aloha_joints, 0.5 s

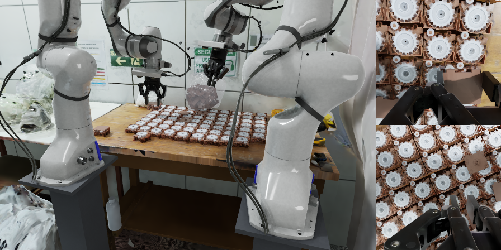R joints -3 31 35 -93 -1 108 49, 532 -2 202, -30 16 -94, 35 93 4, 20. L joints -24 5 16 -143 1 147 -14, 461 268 104, -2 4 -100, -7 100 4, 56. Camera -654 -278 450, 89 29 -35, 31 -95 0
[-0.424, 0.088, 0.278, -2.496, 0.013, 2.560, -0.253, 0.64, -0.052, 0.546, 0.614, -1.618, -0.021, 1.883, 0.860, 0.22]

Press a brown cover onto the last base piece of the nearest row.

[-0.202, 0.186, 0.384, -2.353, -0.114, 2.517, 0.170, 0.19, 0.160, 0.611, 0.641, -1.723, -0.408, 2.170, 0.484, 0.22]
